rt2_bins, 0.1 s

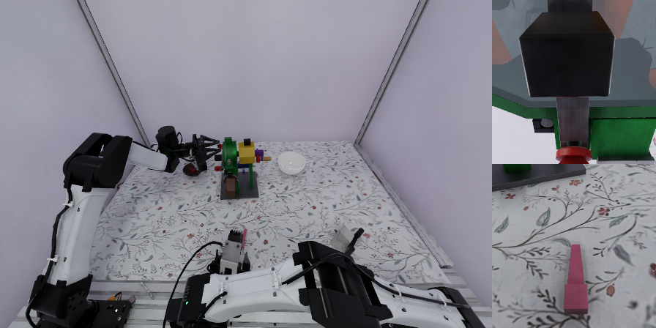R 151 42 38, 87 -18 -46, -21 -98 -1, 47. L 519 136 161, 19 -98 0, 0 0 -100, 39. Camera -74 2 598, 74 3 -67, 2 -100 -2

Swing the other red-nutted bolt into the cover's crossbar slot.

0 128 128 128 128 128 128 126 128 127 128 128 127 128 165
